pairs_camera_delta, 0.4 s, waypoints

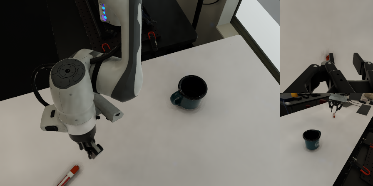R -161 178 744, -5 65 76, 72 55 -42, 40. Camera 825, 0 -51 -86

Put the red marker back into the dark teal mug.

position x=-52 y=+34 z=-10 rotation rx=-7.6 ry=-13.8 rz=+1.7 grip=-1
